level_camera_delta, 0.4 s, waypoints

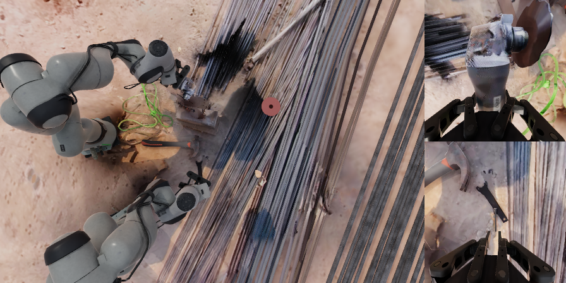R -93 1255 -152, 1 100 1, 88 0 -47, 22. L -194 1211 414, -1 100 0, -55 0 -84, 66. Camera 1305, 1 100 7, 100 -1 0

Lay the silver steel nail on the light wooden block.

R506524504500499500501 L500500500500501500459
